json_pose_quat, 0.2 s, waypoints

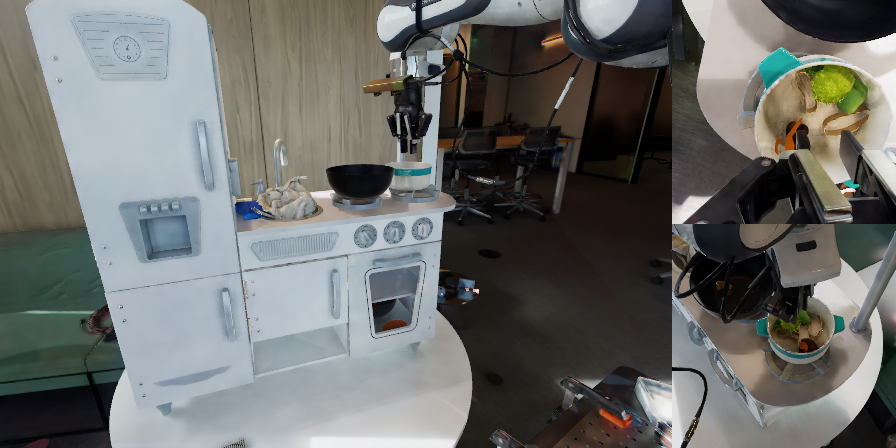R 680 -61 364, 0 -7 -100, 99 12 -1, 30. Camera -5 536 453, 83 -45 -31, -48 -87 -3
{"arm": {"position": [0.680, -0.061, 0.364], "rotation": [0.022, 0.664, 0.747, -0.025], "gripper": 0.030}}

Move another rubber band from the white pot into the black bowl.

{"arm": {"position": [0.680, -0.063, 0.337], "rotation": [0.023, 0.664, 0.747, -0.025], "gripper": 0.022}}
